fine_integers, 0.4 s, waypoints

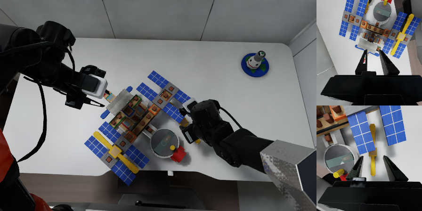R 331 -73 69, 40 32 -86, 63 -78 1, 53. L 346 191 214, -4 -52 -85, -97 24 -10, 32. Camera 178 23 690, 32 2 -95, 8 -100 0
33069,-7256,6878,-27098,-9671,-7429,5319,34622,19146,21362,16488,-21607,5752,3189

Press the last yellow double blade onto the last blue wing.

34126,-6571,1546,-27146,-9628,-7177,5320,34624,19149,21352,16489,-21607,5748,3272
